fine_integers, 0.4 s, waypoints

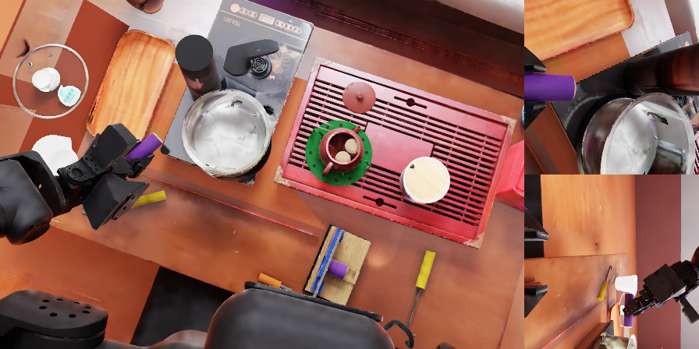R 81 -50 95, 19 95 -24, 98 -20 0, 42. L 325 317 96, 54 -32 -78, -57 -82 -6, 29. Camera 156 37 1252, 15 3 -99, 21 -98 0
8104,-5028,9458,-15496,-12586,-12138,4213,32535,31745,9642,26986,-8794,9749,2948

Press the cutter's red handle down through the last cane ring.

8084,-5014,9456,-15495,-12586,-12138,4200,36678,34897,8158,27922,-6826,9737,0
